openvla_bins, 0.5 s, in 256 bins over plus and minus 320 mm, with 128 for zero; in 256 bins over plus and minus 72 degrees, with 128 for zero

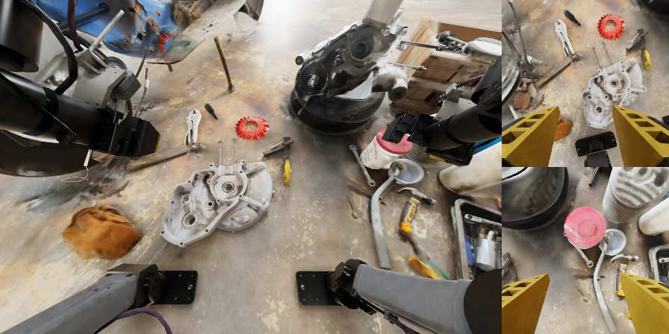R 407 -55 410, 26 10 96, 85 44 -28, 92. L -222 -55 313, 14 6 99, 97 21 -15, 67. Camera 531, -1 -51 -86

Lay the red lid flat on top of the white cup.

127 128 126 128 127 127 255 128 128 128 128 128 128 185
